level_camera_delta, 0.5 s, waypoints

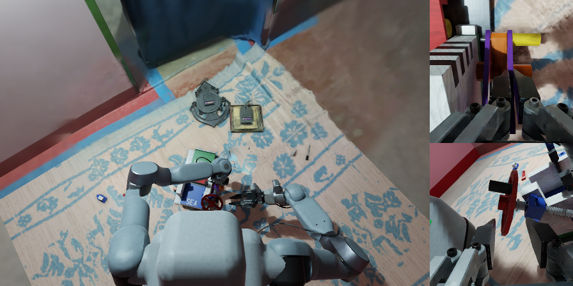R 74 1333 199, -96 29 -6, 10 52 85, 33. L 20 1484 310, -1 100 -3, 97 0 -23, 5. Camera 1555, 0 94 35, 100 0 0

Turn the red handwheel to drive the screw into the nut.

R481474497549462467501 L500500500500500500495
